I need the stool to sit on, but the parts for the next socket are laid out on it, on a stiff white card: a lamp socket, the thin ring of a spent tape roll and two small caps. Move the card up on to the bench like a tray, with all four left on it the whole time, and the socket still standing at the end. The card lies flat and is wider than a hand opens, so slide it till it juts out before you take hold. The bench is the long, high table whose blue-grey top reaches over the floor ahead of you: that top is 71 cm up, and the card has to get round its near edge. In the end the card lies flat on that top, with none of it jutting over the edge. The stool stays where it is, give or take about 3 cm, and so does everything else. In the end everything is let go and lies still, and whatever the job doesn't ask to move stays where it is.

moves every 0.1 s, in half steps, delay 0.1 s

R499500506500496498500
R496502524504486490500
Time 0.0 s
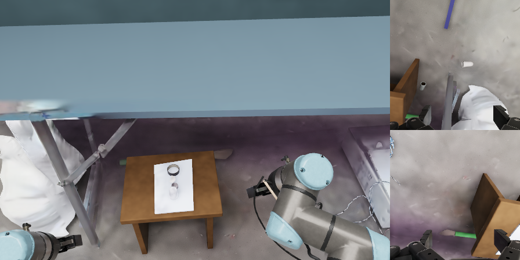C543 R548696398485587547405499470088 L403699355484588545405499468088

R490504551505470479500
R478508586512450465500
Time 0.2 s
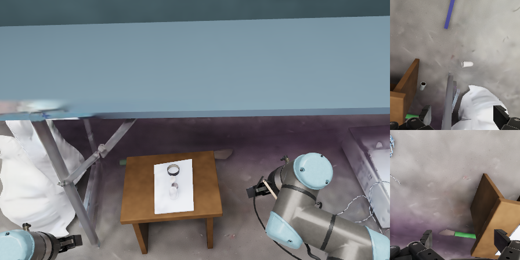C543 R547696399485587547405501468088 L403699355484588545405499468088

R458512621516432452500
R431520651522416441500
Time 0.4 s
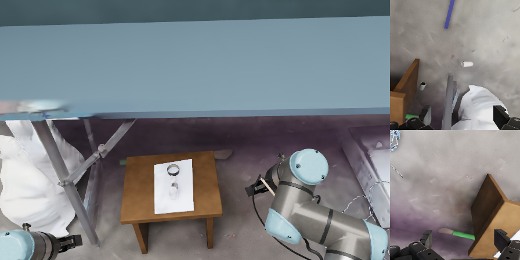C543 R546697403486587547409507460088 L403699355484588545405499468088

R395528676527402431500
R353536687532396426500
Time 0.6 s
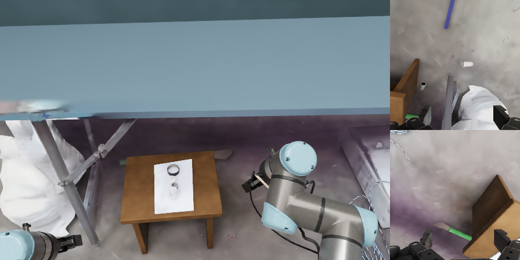C543 R543698412488587548418519446088 L403699355484588545405499468088

R312544687536392425500
R342536641530416442500
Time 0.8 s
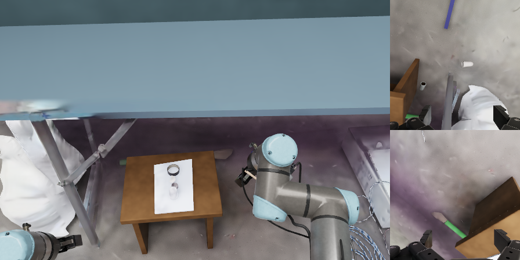C543 R536700423490585551436534431088 L403699355484588545405499468088

R316542624531418444500
R297548605533422447500
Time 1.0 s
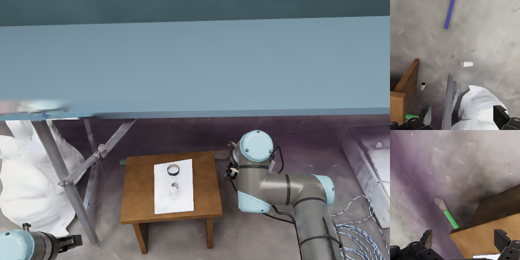C543 R525703433491583555457547423088 L403699355484588545405499468088

R277552592535422447500
R272554573534428451500
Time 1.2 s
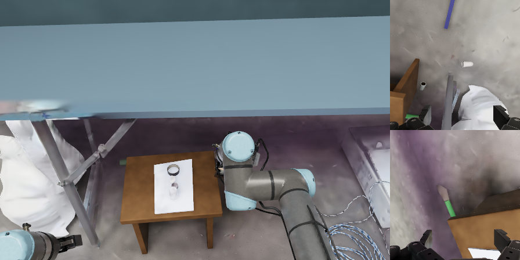C543 R514706439491580559475556421088 L403699355484588545405499468088

R293548552531438458500
R337538533523454469500
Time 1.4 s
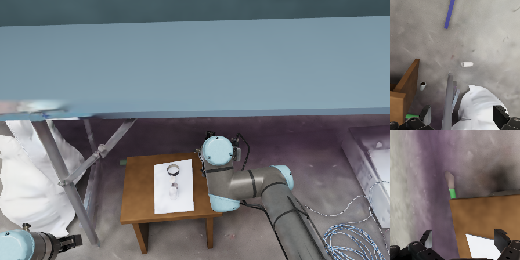C543 R501709444490577563494563423088 L403699355484588545405499468088

R392526517515470480500
R436514510510482487500
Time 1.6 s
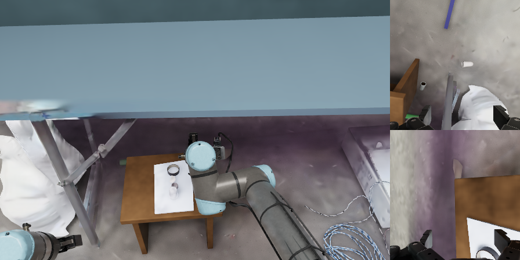C543 R490712447488574566507567426088 L403699355484588545405499468088

R467508505505490493500
R483502503503496496500
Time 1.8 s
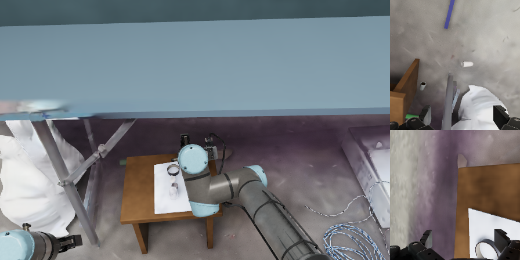C543 R485713447487573567512568428088 L403699355484588545405499468088

R491500503
R496500501
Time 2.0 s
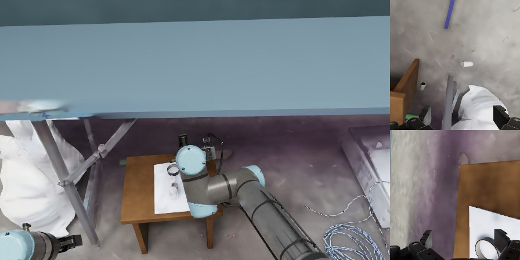C543 R484713447487573568513569429088 L403699355484588545405499468088

hold
hold
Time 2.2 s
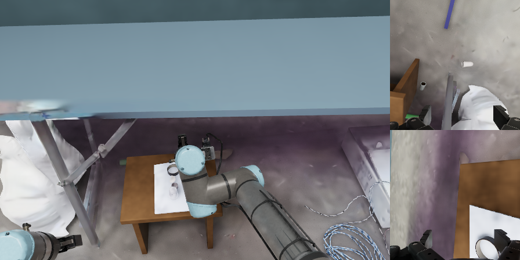C543 R484713447487573568514569429088 L403699355484588545405499468088

hold
hold
R501510504484500497460
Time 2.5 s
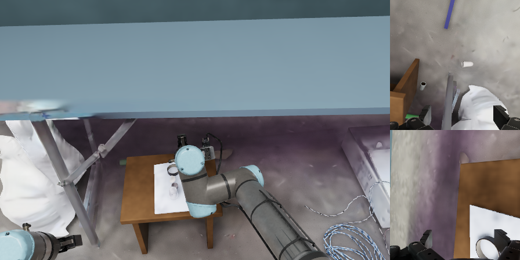C543 R484713447487572568514569429088 L403699355484588545405499468088

R501522508468500495460
R501524508468500495460
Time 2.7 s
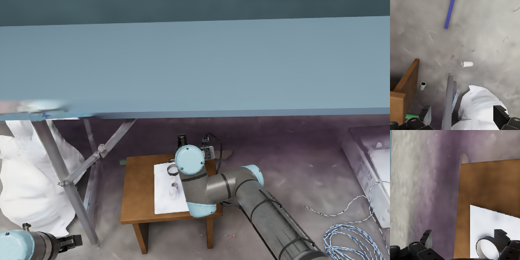C543 R484713448488574567514568428088 L403699355484588545405499468088

R498530510459500493490
R498532510455500491460
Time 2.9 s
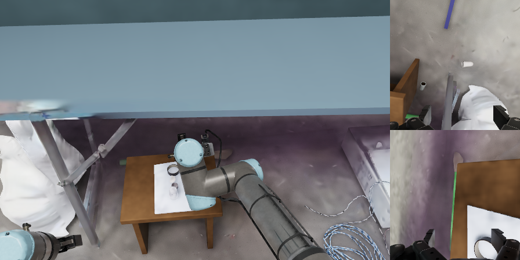C543 R484715448489578561515562423074 L403699355484588545405499468088

R498530510459500491473
R498530510457500491487
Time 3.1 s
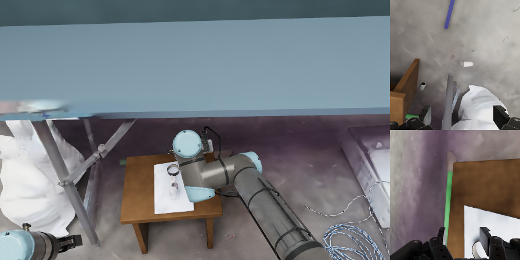C543 R483716449490584554516555418050 L403699355484588545405499468088

R499530508457500493492
R499528508459500493495
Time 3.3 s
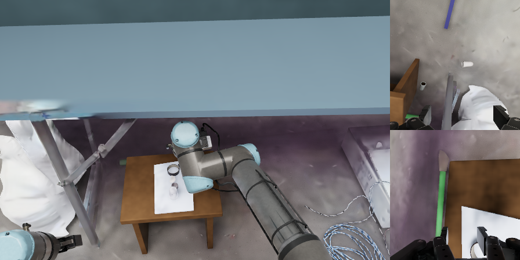C543 R483718450492588546517547413043 L403699355484588545405499468088

R499528508455500493500
R499526506455500491500
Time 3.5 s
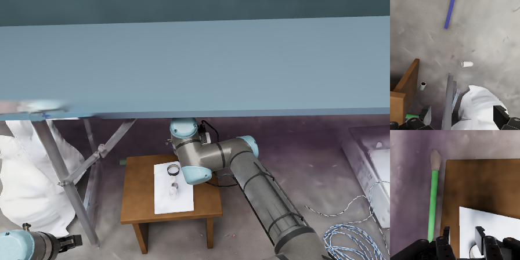C543 R483720450493592538518539410040 L403699355484588545405499468088

R499524506455500491500
R499522504457500491500
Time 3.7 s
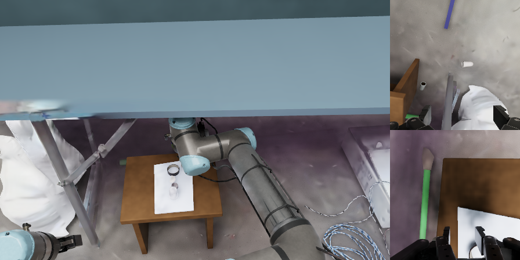C543 R483721451495595530518530406040 L403699355484588545405499468088

R499520504459500491500
R501520504461500494500
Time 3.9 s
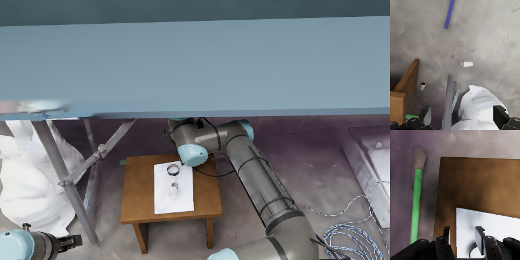C543 R483722451496597523519523405040 L403699355484588545405499468088

R502516502464500494500
R502514502468500495500
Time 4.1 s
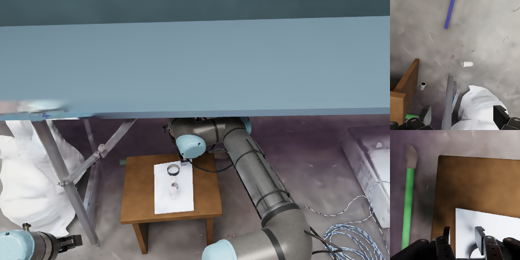C543 R483724451498599513519513403040 L403699355484588545405499468088

R500514502470500495500
R500512502472500496500
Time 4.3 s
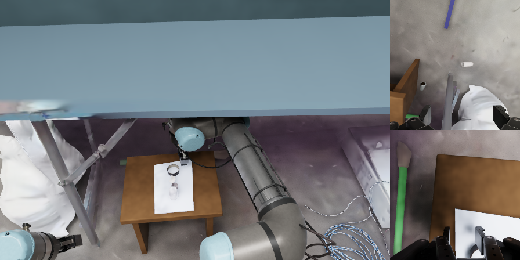C543 R483725452499600506519506402040 L403699355484588545405499468088

R500512502474500496500
R500510500476500496500
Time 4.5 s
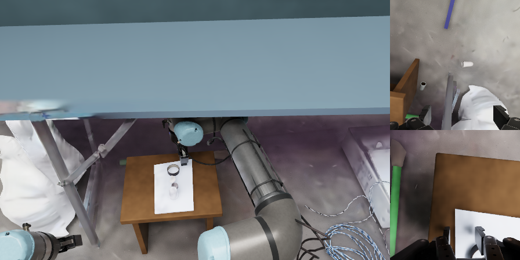C543 R483725452500600501519501402040 L403699355484588545405499468088

R500510500478500497500
R500510500484500497500
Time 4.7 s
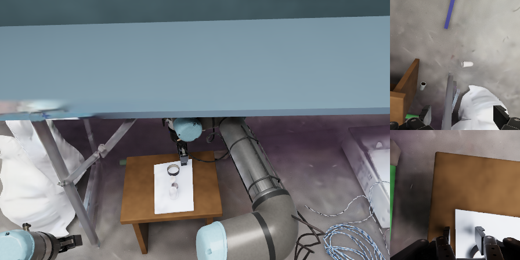C543 R483726452501600495519495402040 L403699355484588545405499468088

R502510500488500498500
R502510500492500499500
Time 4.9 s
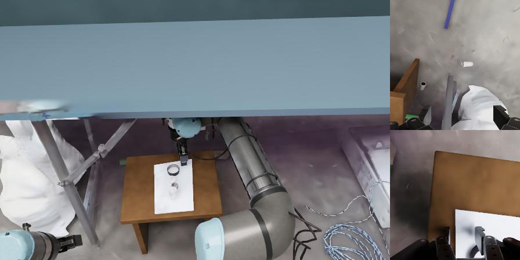C543 R483726452502600491519491402040 L403699355484588545405499468088

R502508500494500499500
R500508500
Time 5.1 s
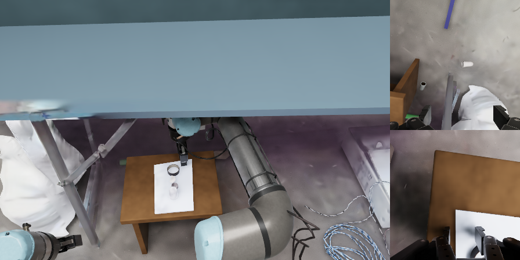C543 R483727452502599490519490402040 L403699355484588545405499468088

R500508500
R500510500496500499500
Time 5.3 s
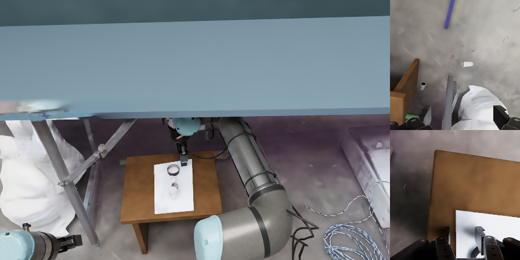C543 R483727452502599489519489403040 L403699355484588545405499468088

R500510498
R500510498496500499500
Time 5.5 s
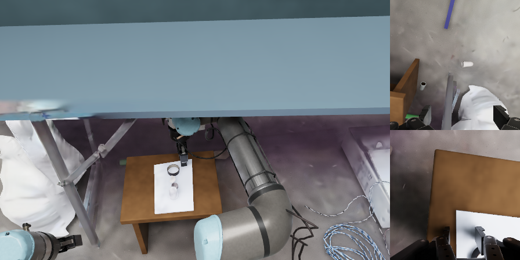C543 R483728452502599488519488403040 L403699355484588545405499468088

R500508498
R500506498
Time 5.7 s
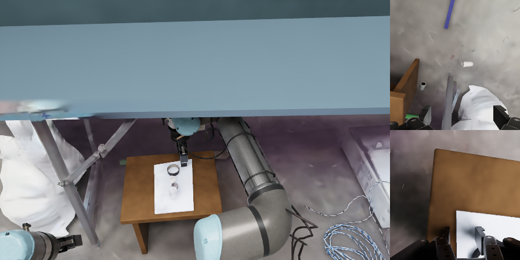C543 R483728452503599488519488403040 L403699355484588545405499468088

R500504498
R500504498
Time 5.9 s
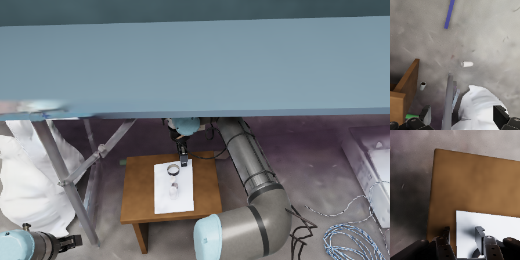C543 R483728452503599488519487403040 L403699355484588545405499468088

R500504498
R500504498
R500504498
R500504498
R500504498
R500504498
R500504498
R500504498
R500504498
R500504498
R500500498 L506502503501500496500
R500496498 L512504504503500494500
R501496494 L521510509506498487500
R499496492 L528514513507498481500
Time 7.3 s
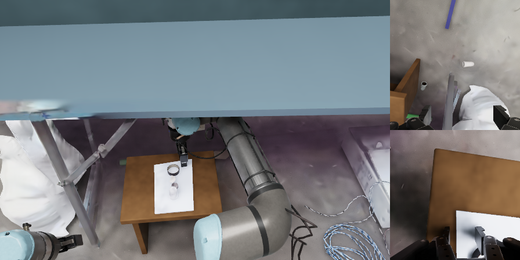C543 R483728452503599487519487403040 L404700356485588545405500468088

R498498486 L534516514510498477500
R497498479 L538518514510498475500
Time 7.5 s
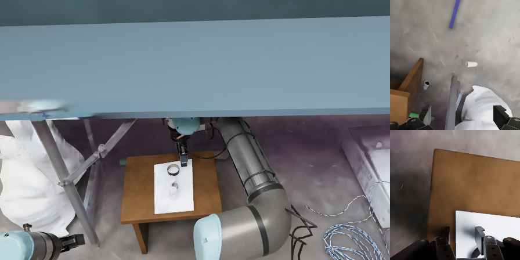C543 R483728452503599487519487403040 L405700356487588546405502468088

R496498473 L542520517510498473500
R495498469 L542520517510498473500
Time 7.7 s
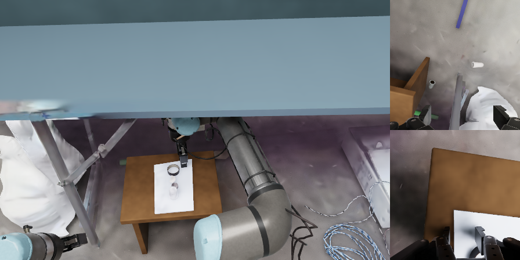C543 R483728451503599487519487403040 L407701357491588547406508468088

R495498467 L544520517512498474500
R495498467 L544518517512498474500
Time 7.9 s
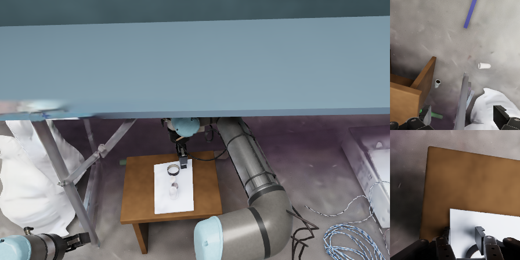C543 R482728450503599487519487403040 L410702358496587549406513468088

R495498469 L540518517510498475500
R495498469 L538516514510496475500
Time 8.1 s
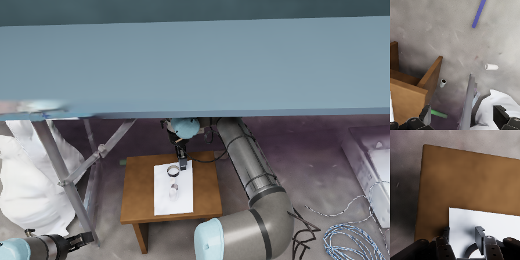C543 R482728448503599487519487403040 L413704360501585552408521468088

R495498469 L538516514510496473500
R495498467 L540518517510496473500
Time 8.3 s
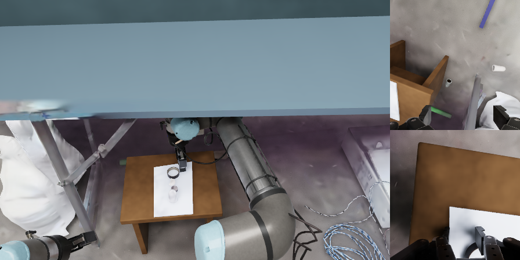C543 R482728446503599487519487403040 L416705360505584554409526468088

R495498467 L542518517510498473500
R495498469 L538518516510498475500
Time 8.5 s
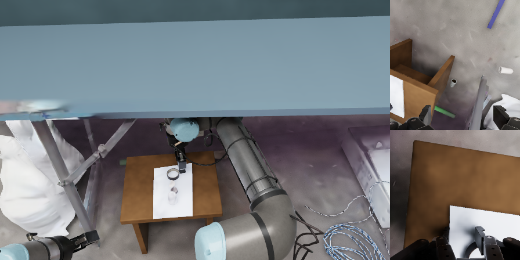C543 R481728444503599487519487403040 L418706361510583556411532468088

R495498469 L538518516510498475500
R495498469 L538518516510498475500
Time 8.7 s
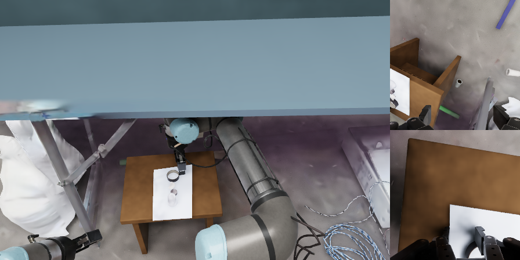C543 R481728442503599487519487403040 L421707362514581557413537469088

R495498469 L540518517510498473500
R495498467 L542520517510498473500
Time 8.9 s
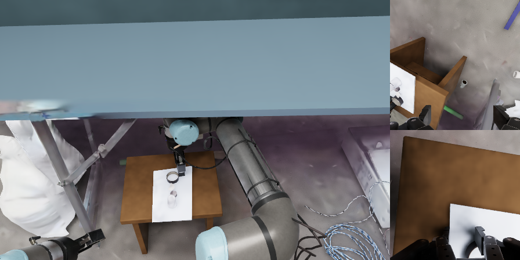C543 R481728441503599487519487403040 L423708363518579559415543469088

R495498469 L538518514510498475500
R495498471 L538518516510498475500
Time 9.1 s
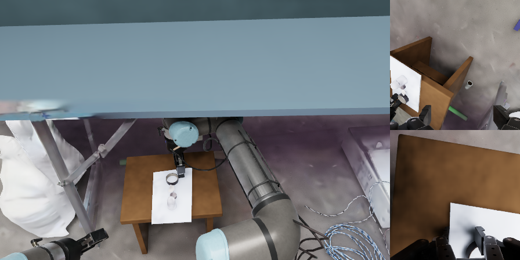C543 R481728439503599487519487403040 L425709364522576561418548470088

R495498471 L540518517510498475500
R496498475 L540518517510498473500
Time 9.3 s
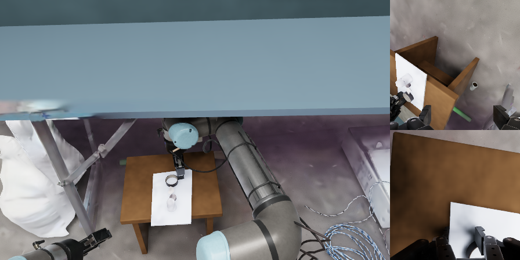C543 R480728437503599487519487403040 L428710365526574563420553471088

R497498479 L542518517510498473500
R498494488 L542520517511496471500
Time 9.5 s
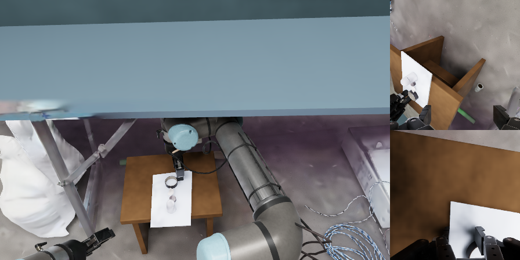C543 R480728436503599487519487403040 L430711366529571564423558472088

R499490496 L542520517511496471500
R508482501 L542520517513496472500
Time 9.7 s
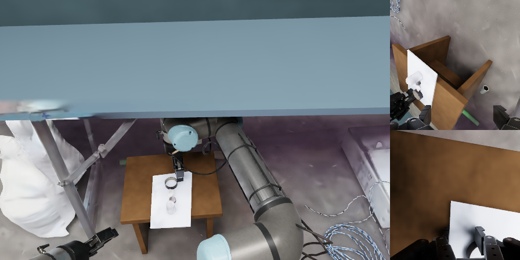C543 R480728435503599487519487403040 L432712367532568566426561472088

R515474505 L544520517512498474500
R527478506499500504500 L540516515510498475500
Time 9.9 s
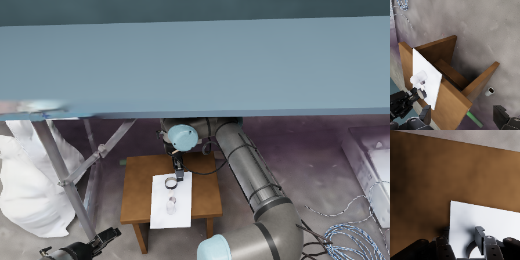C543 R480727435503599487519487403040 L435713369536564568431567473088

R537484508499500508500 L537514512509500479500
R541488509500502512500 L533514511507500481500
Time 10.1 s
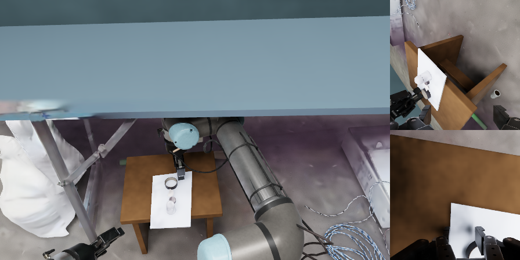C543 R481726436502599487519487403040 L438714370539560570435572475088

R545492507500502514500 L529512511507500483500
R547496510501502516500 L529512511507500483500
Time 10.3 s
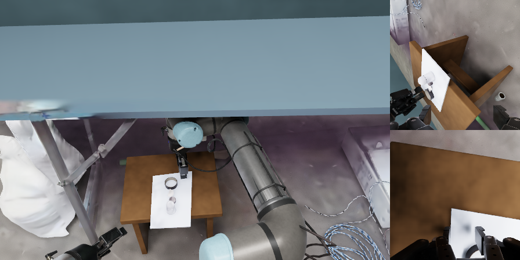C543 R483725436501599487519487403040 L439715370541558571437574476088

R547498510501502516500 L527512510507498483500
R547498508501502516500 L527512510507498483500
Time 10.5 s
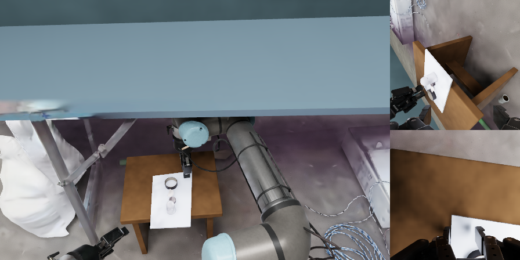C543 R486725437497599487519488403040 L441716371543555572441577477088

R547498508501500516500 L527512510507498483500
R547498508501500516500 L527512510506500485500
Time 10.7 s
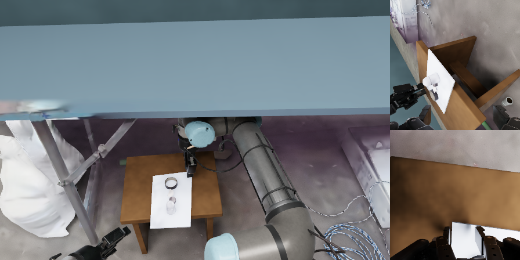C543 R489725437494599487519489403040 L443716372545552573444580478088

R547498508501500516500 L527512508506500485500
R547498508501502518500 L527512508506500485500
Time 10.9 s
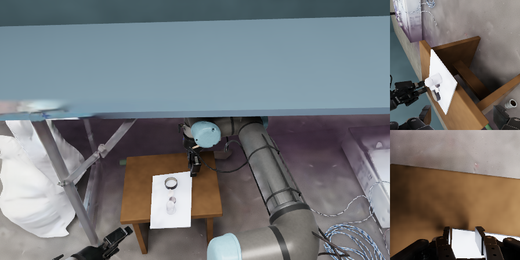C543 R492725438490599487520490403040 L444717372546549574446582479088

R547498508501502518500 L527512508506500485500
R547498508501502518500 L527510510507500483500
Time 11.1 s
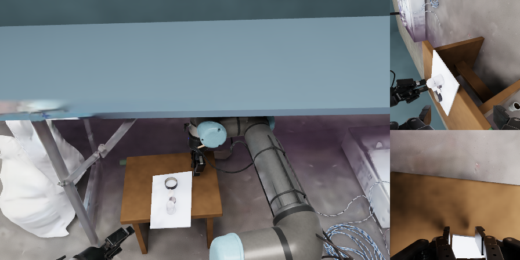C543 R495725439487598488520491402040 L446718373548547574449584480088

R547498510501502516500 L527510510507498483500
R549498510501500516500 L527510510507498483500
